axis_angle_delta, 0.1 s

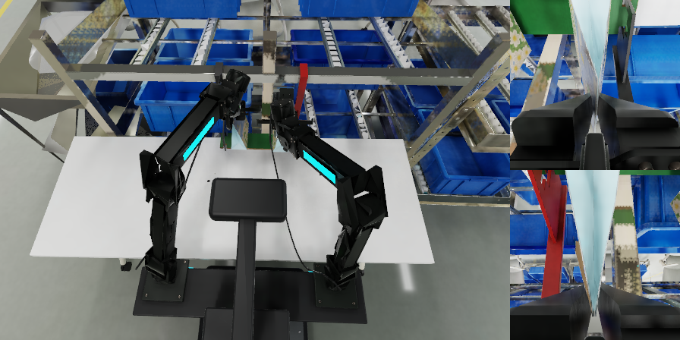R 485 -89 255, 82 2 -57, -1 100 2, 3. L 485 68 259, 52 -1 -85, 1 100 -1, 3. Camera -115 -28 1004, 46 3 -89, 3 -100 -1

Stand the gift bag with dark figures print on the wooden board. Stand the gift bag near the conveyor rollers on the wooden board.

right position: 0.4 -0.2 -0.4; rotation: -0.29 -0.83 -0.48 1.0; gripper: 0.0
left position: 0.4 0.3 -0.8; rotation: 0.44 -0.68 0.59 0.7; gripper: 0.0
